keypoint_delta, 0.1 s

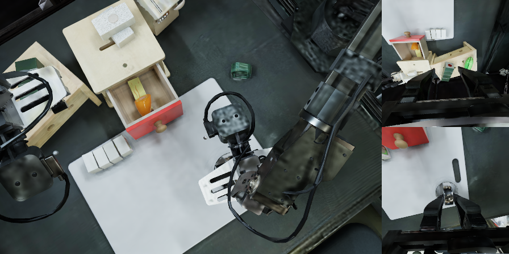R 72 628 59, -8 97 25, 93 -1 35, 20. L -241 487 128, -7 99 10, -87 -1 -49, 61. Camera 705, -2 98 22, 100 2 0

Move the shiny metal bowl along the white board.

R500503500508500501492500495 L500500500496500498504500502
